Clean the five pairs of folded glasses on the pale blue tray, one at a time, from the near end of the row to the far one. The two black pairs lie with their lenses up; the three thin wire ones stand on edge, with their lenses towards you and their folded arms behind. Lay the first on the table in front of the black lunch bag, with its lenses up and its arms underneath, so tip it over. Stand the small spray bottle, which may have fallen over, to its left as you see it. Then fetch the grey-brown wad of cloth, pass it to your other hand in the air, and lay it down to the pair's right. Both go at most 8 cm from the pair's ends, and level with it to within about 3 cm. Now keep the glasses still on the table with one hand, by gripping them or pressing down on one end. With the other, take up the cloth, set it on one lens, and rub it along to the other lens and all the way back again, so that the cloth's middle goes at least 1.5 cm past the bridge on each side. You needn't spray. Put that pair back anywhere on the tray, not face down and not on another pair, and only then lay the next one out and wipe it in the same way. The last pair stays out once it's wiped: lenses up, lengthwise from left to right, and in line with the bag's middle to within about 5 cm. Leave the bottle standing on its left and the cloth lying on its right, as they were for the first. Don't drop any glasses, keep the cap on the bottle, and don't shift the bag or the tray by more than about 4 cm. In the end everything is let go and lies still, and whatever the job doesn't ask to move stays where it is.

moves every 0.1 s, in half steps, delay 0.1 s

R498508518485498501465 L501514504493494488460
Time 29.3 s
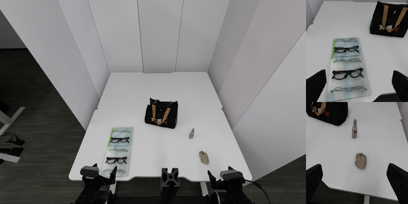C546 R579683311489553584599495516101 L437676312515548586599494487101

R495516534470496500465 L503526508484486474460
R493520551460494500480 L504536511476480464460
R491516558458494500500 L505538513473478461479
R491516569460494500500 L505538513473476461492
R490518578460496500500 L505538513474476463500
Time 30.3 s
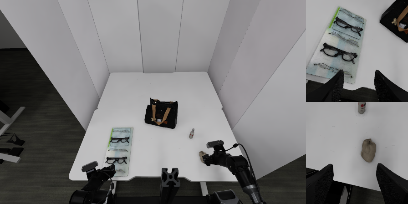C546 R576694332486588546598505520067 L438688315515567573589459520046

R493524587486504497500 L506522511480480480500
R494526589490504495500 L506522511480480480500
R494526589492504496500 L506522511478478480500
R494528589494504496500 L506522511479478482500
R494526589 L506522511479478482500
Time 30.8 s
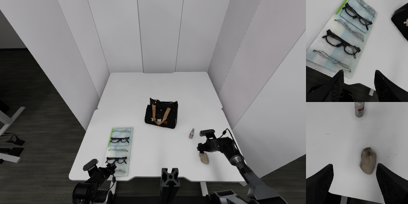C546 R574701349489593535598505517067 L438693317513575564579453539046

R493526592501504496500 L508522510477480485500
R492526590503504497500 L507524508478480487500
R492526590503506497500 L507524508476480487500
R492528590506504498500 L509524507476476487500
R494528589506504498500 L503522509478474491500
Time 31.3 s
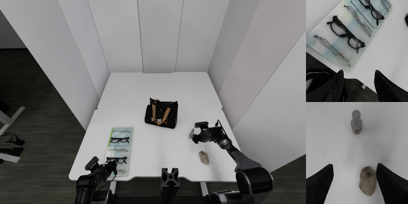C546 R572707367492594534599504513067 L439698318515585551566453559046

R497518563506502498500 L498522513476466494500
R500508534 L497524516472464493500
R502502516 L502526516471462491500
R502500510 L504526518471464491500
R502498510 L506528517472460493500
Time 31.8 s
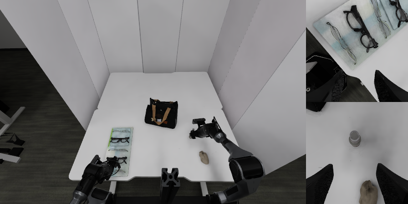C546 R571710374492593535599504512067 L439704320507594535548466581046

R502500510 L506528517472458493500
R501500508 L505528515473458495500
R499500504 L507528514473458495500
L507528514476460498500
L507524514478464499500
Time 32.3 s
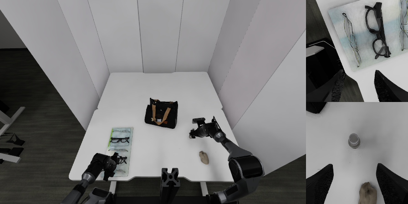C546 R571710375493593536599503512067 L439710322502598517525483595046

L507520512483468500500
L503512509489480500500
L503512509491482499500
L505514509491482499500
L505514509489478500500
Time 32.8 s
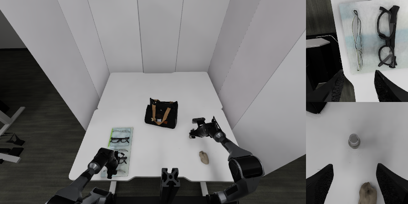C546 R571710375493593536599503512067 L440714323499600506508495600046

L505516509487476500500
L505510507492482501500
L504506505496488499500
L504502505497494499500
L504500505
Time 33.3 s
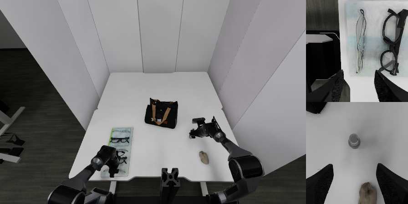C546 R571710375493593536599503512067 L440716324498600500498500600046

L504500505
L503500503
hold
hold
hold
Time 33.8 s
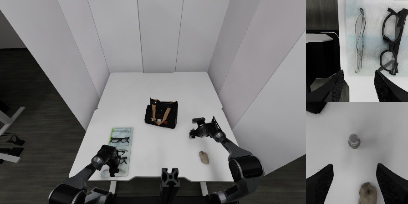C546 R571710375493593536599503512067 L440716324498600500497500600046

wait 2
R497520522 L497518499
R493538545 L495536498
R490548555 L494546496
R493536541 L495536493
R496532531 L495532493
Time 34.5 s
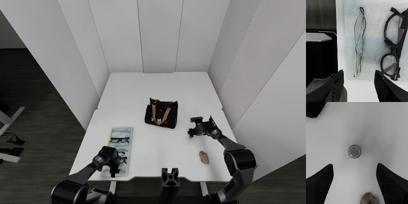C546 R570716382493593536599503512067 L440721325498600501495499600046

R498530524 L498530494
R497532522 L497528492
R498528518 L498524494
R499522515 L497520492
R500516511 L499518492
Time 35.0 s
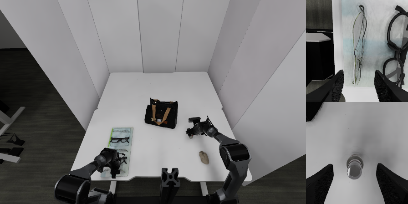C546 R570723386493593536599503512067 L440726325498600501495499600046

R500514511 L499516492
R500514511 L499516492
R500514511 L499516492
R501512508 L498514490
R502506506 L498510490
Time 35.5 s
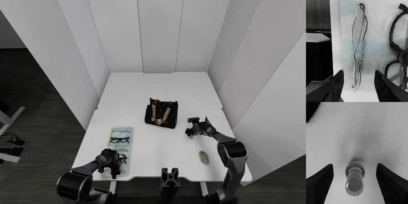C546 R569727388493593536599503512067 L440729325498600501495499600046

L498508490
L498506490
L498504490
L498504490
L498504490
L500504494
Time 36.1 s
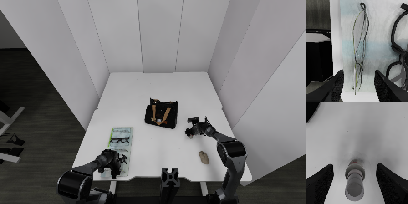C546 R569727389493593536599503512067 L440729324498600500496500600046

L499502496
hold
hold
hold
hold
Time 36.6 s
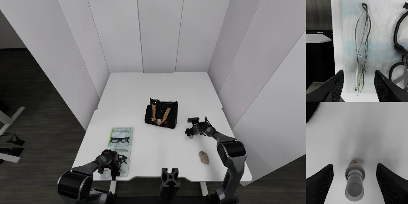C546 R569727389493593536599503512067 L439730324498600500497500600046

R500500500500500500460 L500500500500498500460
R500500500500500500460 L500500500500498500460
R498500501500500500471 L500500500500498500475
R498500501500500500490 L500500500500500500495
R500500500500500500495
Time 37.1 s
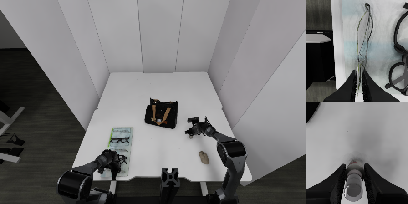C546 R569727389493593536599503513028 L439730324498600500497500600007

R500500500500500500495
R500500500500500500495
R490470495500496500505 L500466500
R481440490500494500500 L500432500
R460432476498488501500 L500408500
R440436464500482500500 L499404496
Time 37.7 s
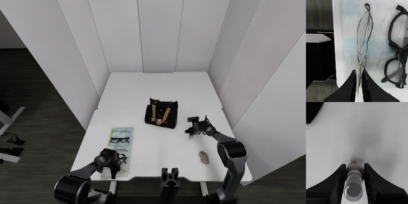C546 R567721388493593536599502515028 L440722325499600501497499600007

R445456467500484500500 L499426496
R441472462498482501500 L498458494498540501500
R437482455498482501500 L499480496500580500500
R445488458498484501500 L499490498502584499500
R466492470498490501500 L500490500503602501500
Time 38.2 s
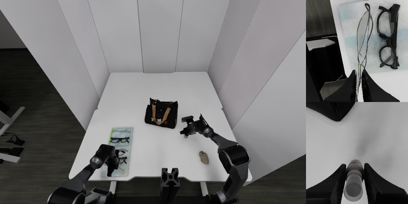C546 R555716382488593535596502527028 L440714324499600500520500598007

R488494483 L500492500503618501500
R500494487 L498492501501638502500
R502494489 L498494501501644502500
R502494489 L497494499501646502500
R503494490 L497494499501646502500
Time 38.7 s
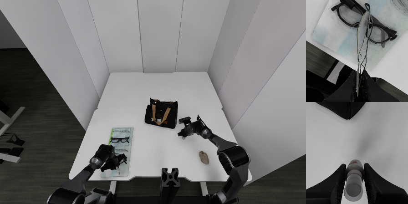C546 R552715380487593534595502530028 L440714325502600501592498540007

R504496492 L520496514506614511500
R502498495 L542498527512580517500
L558500543518554521500
L564500553523544522500
L568500558525540523500
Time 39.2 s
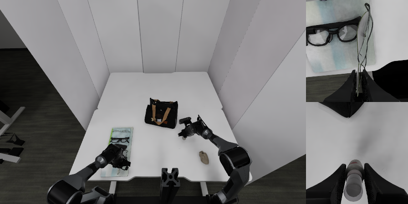C546 R553715379487593534595502530028 L448715328493600505597508479007

L570500558525540521500
L572500557525540521500
L573498556525540521500
L573498556526540520500
L573498556526540518500
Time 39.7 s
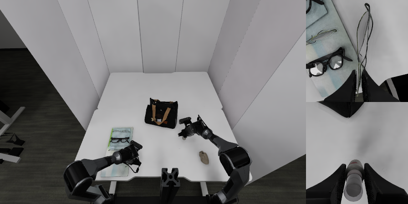C546 R553715379487593534595502530028 L461717336482596520586525457007

L575496556524542519500
L577496555524542519500
L579496554524542519500
L579496554524542519500
L578494552524542519500
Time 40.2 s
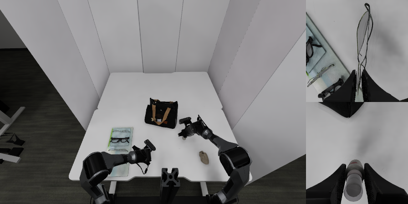C546 R553715379487593534595502530028 L477719347477589541563545437007

L577494553524542519500
L576492551525544521500
L576492551525544521500
L578494551525544521500
L573494550523542522500
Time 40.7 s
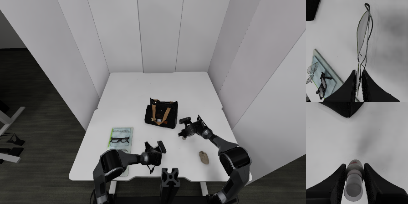C546 R553715379487593534595502530028 L492721355480579558536561429007

L556492537518530515500
L538504529513520508500
L527514522510512505500
L524520519509510501500
L521516518508508499500
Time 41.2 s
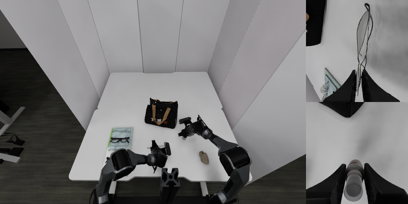C546 R553715379487593534595502530028 L498726360482574565519567429007

L519510519508506497500
L517506517506504498500
L514504516506504498500
L516502515508504497500
L516502515508504497500
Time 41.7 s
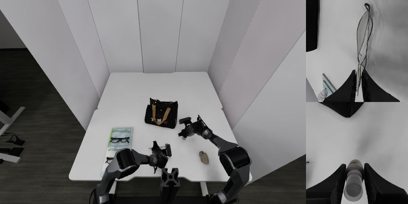C546 R553715379487593534595502530028 L499731362483573566516568429007

L514502516508504497500
L513500512506504498500
L510498509
L509496507
L508496505
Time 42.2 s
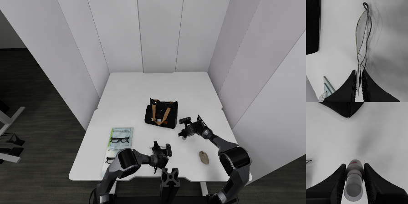C546 R553715379487593534595502530028 L500731363484572568516570430007

L508496505
L508496505
L508496504
L505498502
L503498503
L503496501
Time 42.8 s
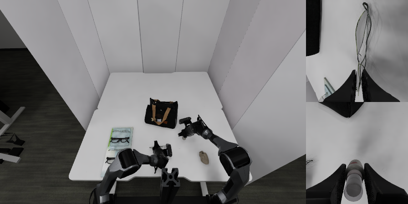C546 R553715379487593534595502530028 L501731363485571569515570430007

hold
hold
hold
L500498500499498498517
L500498500499498498517
L500498500500498500510
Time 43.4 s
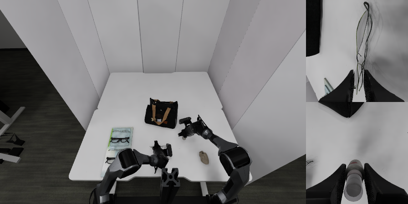C546 R553715379487593534595502530028 L501731363486571569516570431018

hold
hold
L496500499
L496474484
L497448469
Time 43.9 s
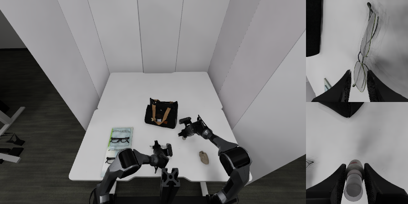C546 R553715379487593534595502530028 L501731363486571569516570431024

L500428458500500500500
L485428448491502493500
L473434442484504486500
L470454453484504486500
R471502496500494500500 L479476459484506485500
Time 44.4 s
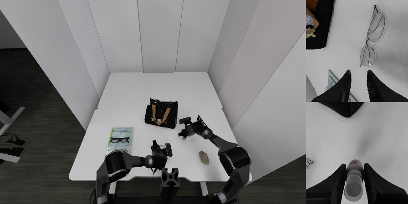C546 R553715379487593534595502530028 L499717355490575566521566428024

R440502492500486500500 L484492461481506483500
R417502487500482500500 L484498461480506480500
R434502494500486500500 L488500472484504485500
R435506496499486498500 L488500472484504485500
R430508495499484498500 L485500469483506483500
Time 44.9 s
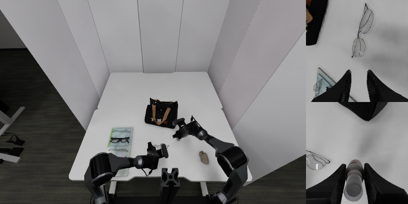C546 R541714377483593533592504538028 L495714349500582557527555421024

R419508493499480498500 L481500464482506479500
R437508495499484498500 L488500472485506482500
R435508496501484497500 L490498472485504482500
R428508494501484497500 L487498469482504481500
R416508492499482498500 L485498463482506479500
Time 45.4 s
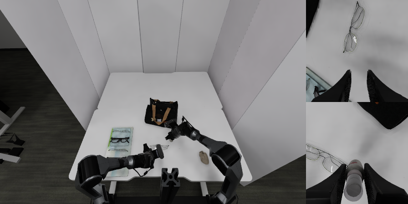C546 R525715375479593531587503549028 L491713343512588547533541415024

R436506493499486498500 L490500472486506484500
R436508493499484496500 L490498472485506482500
R428508494499484496500 L487496471484504480500
R416508490501480497500 L485496465481506477500
R435508491501484497500 L490498472487504481500
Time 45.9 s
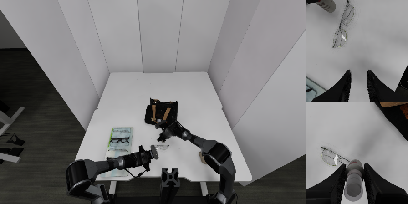C546 R512715373476593528582503558028 L488712338522590537536527411024

R436508493501484497500 L492496471487506481500
R428508494499482498500 L489494470486504479500
R416508492499480498500 L486494467483506476500
R435508490499484498500 L491496476487504481500
R434512488499484498500 L493494475489504481500
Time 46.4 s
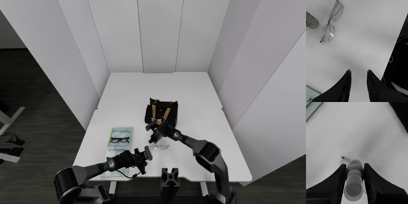C546 R497715372473593526574503567028 L484712331535590525537511408024

R426514489499482498500 L490494472486502479500
R419516489499480498500 L487494471486504478500
R435514490499484498500 L489496474488504483500
R452526492499488498500 L493498481492504490500
R466534495499492498500 L496500489
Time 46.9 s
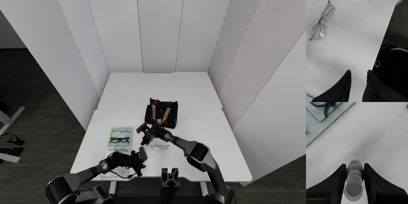C546 R483717370471593523567503574028 L482710327547587516536498407024

R471538498 L498502494
R474534499 L497504497
R475526501 L497504497
R475520502503496503500 L496504495
R477516502 L499502496
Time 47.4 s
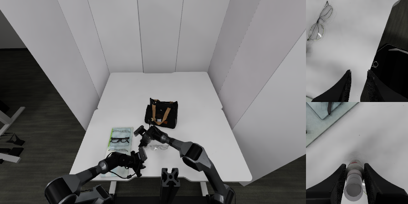C546 R480724368472594520565503576028 L481710326548587515536496407024

R477516502
R477516502
R480516503501496502500
R484512504
R488508502
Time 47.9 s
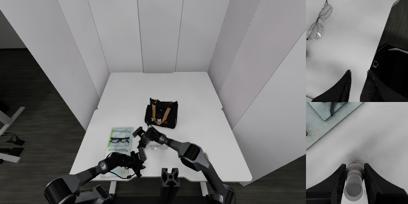C546 R477727368472594520564503577028 L481710326548587515536496407024

R491506503
R491504503
R491504503
R492504503
R494502502
R494502500
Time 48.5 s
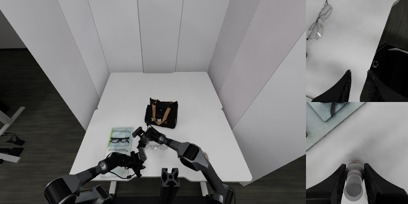C546 R477727369471594520563503578028 L481710326548587515536496407024

R496502501
hold
hold
hold
R499502498500500500540
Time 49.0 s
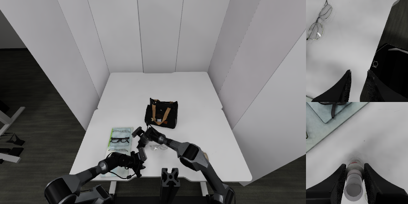C546 R476727369471593521563503578028 L481710326548587515536496407024

R499502498500500500540
R499502498500500500529
R502502499499502498510
hold
hold
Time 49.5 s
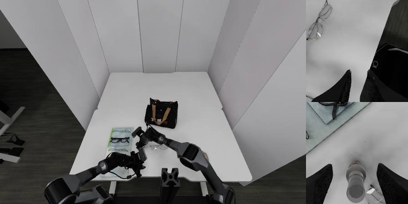C546 R475727369470593521563503578069 L481710326548587515536496407024

hold
hold
R526488482
R547478466
R562466454
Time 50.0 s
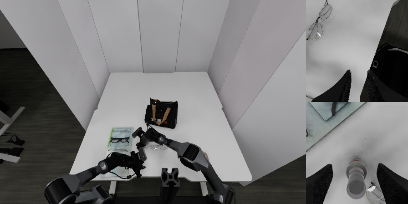C546 R479728366472594519563503577069 L481710326548587515536496407024

R539464473
R544466482501504504500
R557470482498508501500
R575470477496512499500
R555476489498510501500
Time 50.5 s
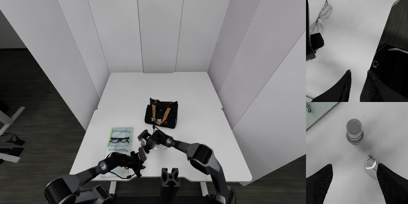C546 R490722358474595518565504576069 L481710326548587515536496407024

R560484495496514499500
R571494498491518499500
R587498499488524496500
R563496498490518497500
R564498496490518497500
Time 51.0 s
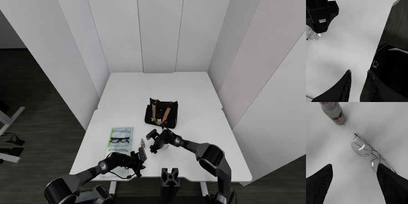C546 R504721358478596516573505568069 L481710326548587515536496407024

R575500494488520496500
R588502492485522495500
R568502495488518496500
R568500493488518496500
R576502492488520496500
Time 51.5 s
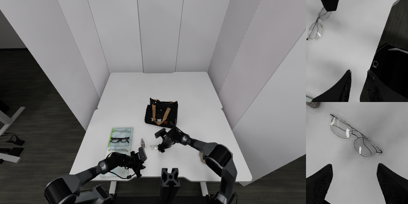C546 R517721357483598511581507558069 L481710326548587515536496407024

R588502490485522495500
R568502493488518496500
R567502491488518496500
R575502490488520496500
R587504488485522495500
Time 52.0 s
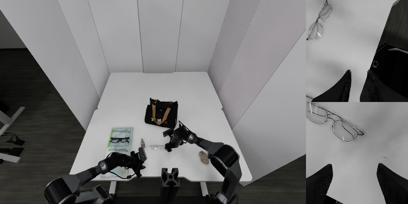C546 R530722356487599506588508548069 L481710326548587515536496407024

R567502491488516496500
R566502489488516496500
R574502488488518496500
R588504485485520495500
R565502487488514496500
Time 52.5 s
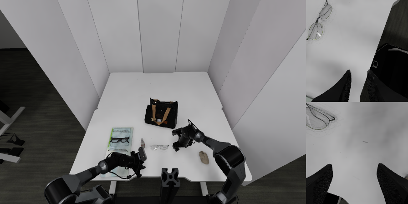C546 R547723356492600499594508532069 L481710326548587515536496407024

R564502488488514496500
R572504487485516495500
R586506486485520495500
R565504485488516496500
R565504485488514496500
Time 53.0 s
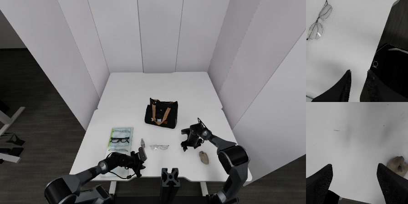C546 R559724355494600492598507521069 L481710326548587515536496407024

R573502484487516494500
R582504485485518495500
R567504484487514494500
R558506485487510494500
R550508486488508496500
